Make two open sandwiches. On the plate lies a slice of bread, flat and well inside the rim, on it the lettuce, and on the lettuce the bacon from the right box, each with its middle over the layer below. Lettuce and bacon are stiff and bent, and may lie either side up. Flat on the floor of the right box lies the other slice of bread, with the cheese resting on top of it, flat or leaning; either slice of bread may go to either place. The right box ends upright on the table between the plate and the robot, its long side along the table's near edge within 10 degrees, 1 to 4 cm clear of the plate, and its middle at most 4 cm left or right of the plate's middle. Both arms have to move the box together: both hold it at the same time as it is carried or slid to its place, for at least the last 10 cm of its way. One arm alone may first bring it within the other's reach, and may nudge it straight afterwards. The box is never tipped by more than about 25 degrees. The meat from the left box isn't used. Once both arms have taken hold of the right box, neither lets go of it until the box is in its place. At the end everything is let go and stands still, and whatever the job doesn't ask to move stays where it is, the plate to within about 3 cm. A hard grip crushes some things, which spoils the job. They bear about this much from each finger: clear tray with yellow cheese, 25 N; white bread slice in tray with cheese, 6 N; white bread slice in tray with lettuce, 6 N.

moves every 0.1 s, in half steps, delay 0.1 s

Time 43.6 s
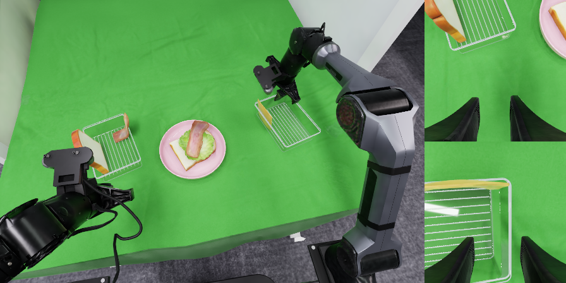C561 R552656375488599511459485590037 L445630286491585551599502514024

R510516516
R510516516496498499500
R510516516
R512518516496496499500
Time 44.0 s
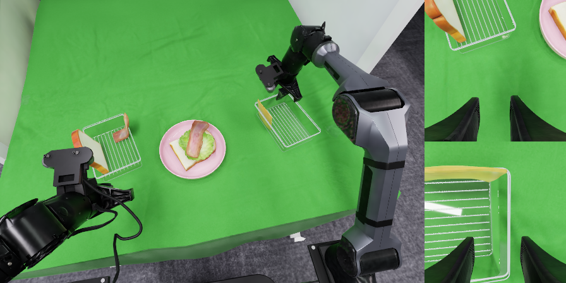C561 R554658377488599509458487590037 L445630286491585551599502514024

R509514511
R505512507
R501508504
R499508506
